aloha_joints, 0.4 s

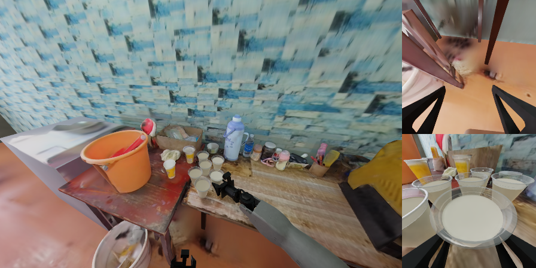R joints -17 -36 42 102 -40 -14 -5, 628 -45 51, 78 57 -25, 58 -81 -1, 69. L joints -26 5 -14 -85 2 8 -18, 376 162 -301, 79 10 -61, 1 -99 -14, 90. Torso joints -392. Base. Camera 148 60 657, 88 0 -48, 0 -100 0
[-0.451, 0.079, -0.237, -1.492, 0.028, 0.138, -0.317, 0.99, -0.291, -0.634, 0.732, 1.772, -0.690, -0.249, -0.083, 0.77, -0.392, 0.000, 0.000, 0.000]

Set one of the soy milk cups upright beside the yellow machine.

[-0.451, 0.079, -0.237, -1.492, 0.028, 0.138, -0.317, 0.99, -0.275, -0.716, 0.673, 1.787, -0.737, -0.233, -0.030, 0.73, -0.392, 0.000, 0.000, 0.000]
